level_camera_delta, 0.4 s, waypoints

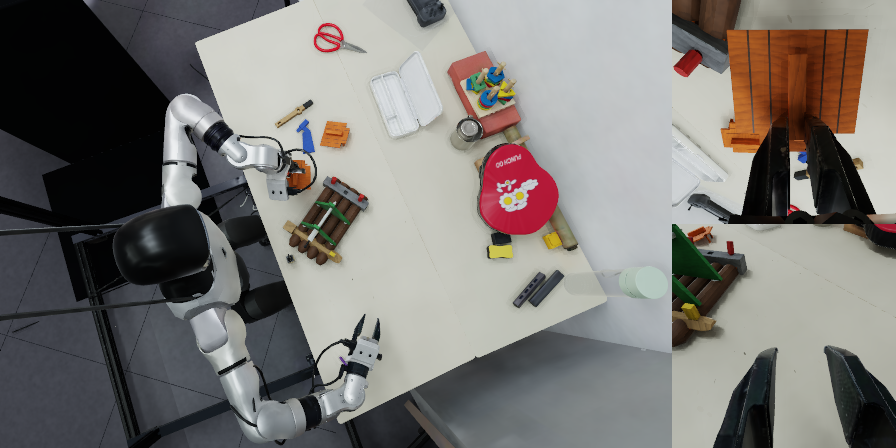R 83 920 -63, 29 37 88, 95 0 -31, 29. L -110 941 325, 25 95 16, -96 24 11, 9. Camera 1040, 0 98 19, 100 0 0

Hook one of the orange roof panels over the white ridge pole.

R500500500500500500501 L536485480516552486491
